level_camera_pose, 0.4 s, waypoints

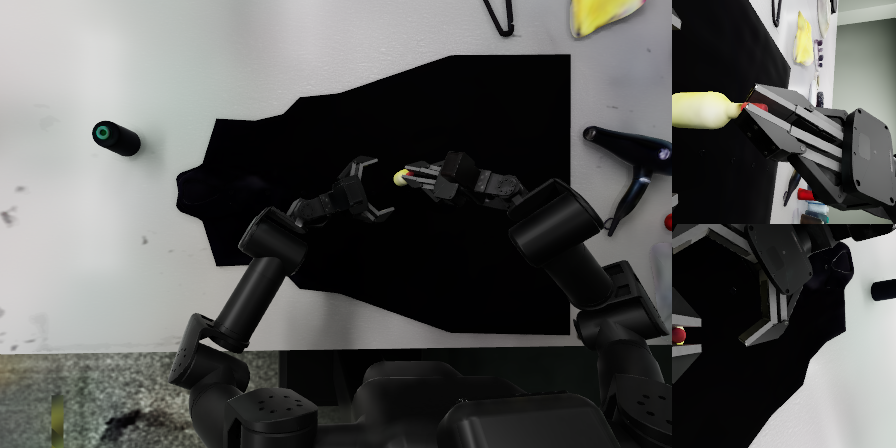R 230 795 102, -66 71 25, 35 0 94, 14. L 191 843 88, 91 26 32, 33 0 -94, 106. Camera 968, 9 100 0, 100 -9 0
R558699276434571525535500594014 L548711272591526532533500406106

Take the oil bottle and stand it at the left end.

R557699275434571525535500594000 L552712274591526532533500406064
